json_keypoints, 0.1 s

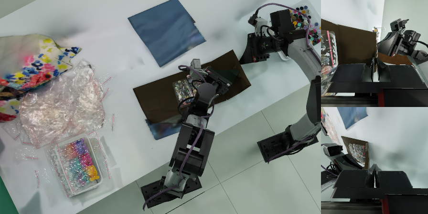R 333 -171 64, 27 61 -74, -2 -77 -64, 0. L 301 -122 82, 54 -80 -25, 10 -24 97, 9. Camera 126 217 1365, 12 -4 -99, -36 -93 0
{"right": {"points": [300.3, -244.0, 152.7, 333.3, -162.8, 70.1, 332.8, -178.2, 57.3]}, "left": {"points": [235.6, -26.6, 112.4, 302.5, -125.9, 95.8, 299.5, -119.1, 68.0]}}

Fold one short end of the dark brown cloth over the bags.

{"right": {"points": [303.4, -235.4, 146.5, 338.1, -155.0, 63.9, 337.5, -170.3, 51.1]}, "left": {"points": [237.8, -26.7, 115.7, 301.1, -127.9, 100.0, 299.4, -123.9, 80.5]}}
